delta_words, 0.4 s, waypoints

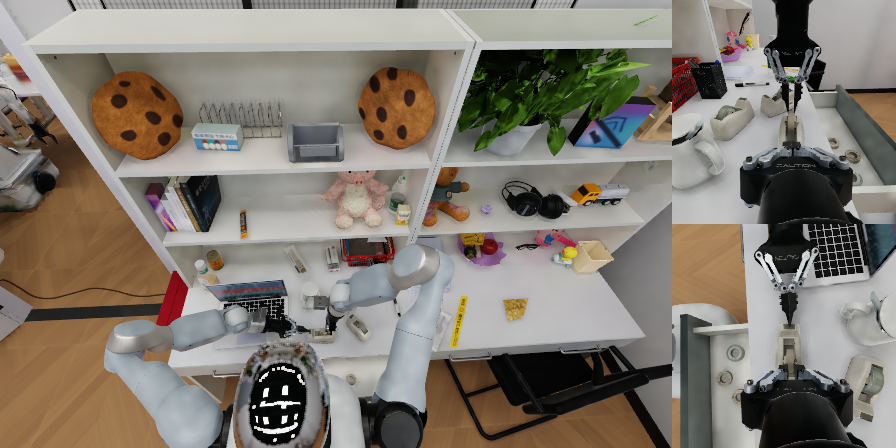R -17 1210 492, -20 98 0, 2 0 100, 11. L -92 1227 493, 88 47 4, 5 1 -100, 0. Camera 1288, 1 75 66, 100 -2 0

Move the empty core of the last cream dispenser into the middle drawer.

R right 6 up 49 near 1 tipaway 1 cw 11 tipleft 1 close 11 L left 3 up 2 near 1 tipaway 0
